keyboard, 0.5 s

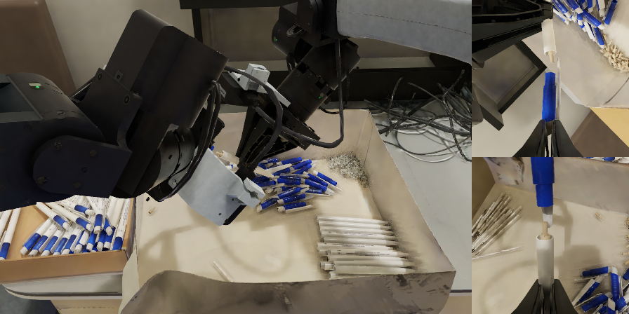R 0 369 405, -66 67 -34, -42 4 91, 8. L -66 297 367, 11 56 82, -66 66 -36, 7. Camera 492, -2 67 74, 100 3 0

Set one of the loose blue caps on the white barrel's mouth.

R> a2 r2 s1 j1 x8 L> x7
